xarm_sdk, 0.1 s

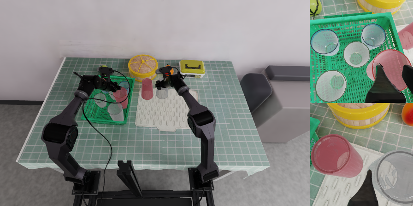R 526 -117 135, 56 21 -80, 30 -95 -3, 69. L 454 173 193, 52 -25 -81, -29 -95 10, 34. Camera -147 -25 926, 56 -4 -83, -3 -100 3
right.set_servo_cartesian([526.0, -117.1, 134.9, -177.6, -36.3, 16.3])
right.set_gripper_position(591)
left.set_servo_cartesian([454.4, 173.0, 193.3, 172.7, -34.9, -12.8])
left.set_gripper_position(287)

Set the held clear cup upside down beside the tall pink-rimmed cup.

right.set_servo_cartesian([533.8, -113.7, 140.3, -180.1, -38.6, 18.8])
right.set_gripper_position(455)
left.set_servo_cartesian([459.7, 176.2, 183.3, 175.7, -35.4, -15.1])
left.set_gripper_position(288)
